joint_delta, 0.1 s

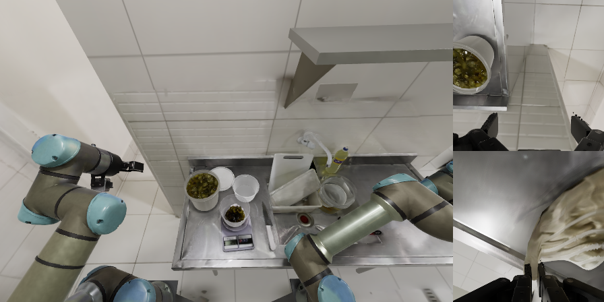R joints 22 -33 54 -143 -92 -9, 470 -1158 84, 16 -49 -86, 87 49 -11, 9. L joints 74 -126 112 -105 -82 -15, 378 396 437, 50 1 -87, -2 100 0, 88. Camera -45 7 966, 70 1 -72, -1 -100 -3

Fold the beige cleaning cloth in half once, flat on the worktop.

R518486506501481467491
